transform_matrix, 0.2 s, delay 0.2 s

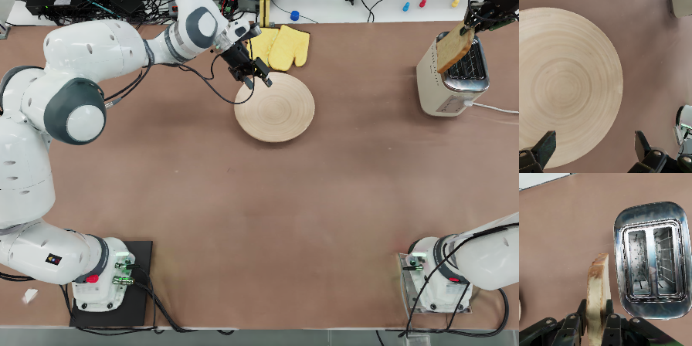R 610 -581 336, 10 16 -98, -13 -98 -17, 21. L 540 22 179, -32 -56 -76, -37 -67 64, 85. Camera -83 13 1041, 35 2 -94, 0 -100 -2
right matrix: 0.987 -0.129 0.100 0.610 -0.144 -0.976 0.163 -0.581 0.076 -0.175 -0.982 0.336; gripper: 0.021
left matrix: 0.875 -0.368 -0.315 0.540 -0.485 -0.670 -0.563 0.022 -0.004 0.645 -0.764 0.179; gripper: 0.085

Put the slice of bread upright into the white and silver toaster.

right matrix: 0.996 -0.081 0.034 0.635 -0.083 -0.995 0.050 -0.619 0.030 -0.053 -0.998 0.337; gripper: 0.020
